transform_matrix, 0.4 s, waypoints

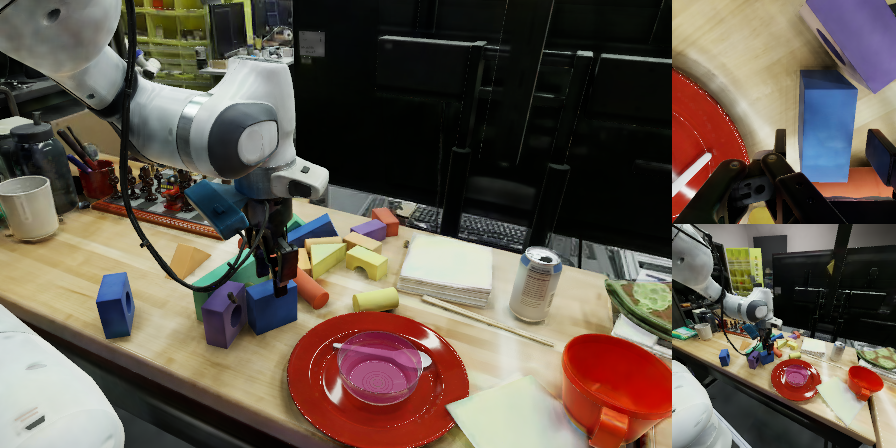R 394 36 85, 0 -1 -100, 44 90 -1, 60. Camera -79 -352 522, 76 44 -48, 51 -86 2
matrix: -0.898 0.441 0.000 0.394 0.441 0.897 -0.007 0.036 -0.003 -0.006 -1.000 0.085; gripper: 0.060

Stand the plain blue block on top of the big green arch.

matrix: -0.897 0.442 0.002 0.396 0.442 0.897 -0.008 0.036 -0.005 -0.006 -1.000 0.063
